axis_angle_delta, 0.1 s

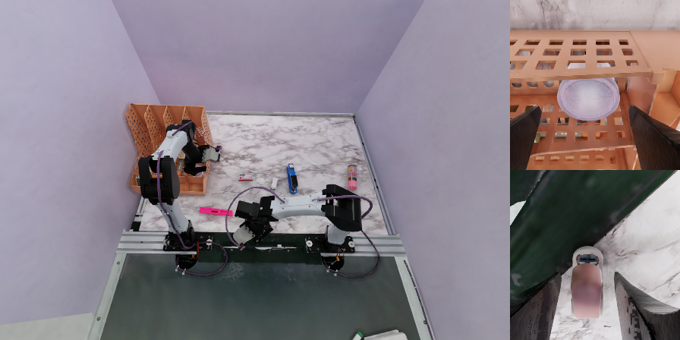R 55 1 20, -18 18 -97, 72 69 0, 49. L 333 301 80, -1 -23 -97, -100 2 0, 81. Camera -180 34 939, 50 -1 -86, 1 -100 2

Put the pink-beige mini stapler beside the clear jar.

right position: 0.0 0.0 0.0; rotation: -0.03 0.68 0.74 0.1; gripper: 3.4
left position: 0.0 0.0 0.0; rotation: -0.37 0.93 -0.07 0.1; gripper: 8.0
